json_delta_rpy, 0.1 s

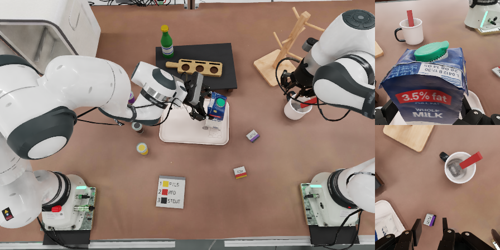R 308 -335 263, 0 0 -100, -49 -87 0, 36. L 317 -73 127, -16 -79 -59, -98 20 0, 87. Camera -96 26 1037, 35 1 -94, -1 -100 -2

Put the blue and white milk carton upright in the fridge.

{"left": {"grip": 0.90}}
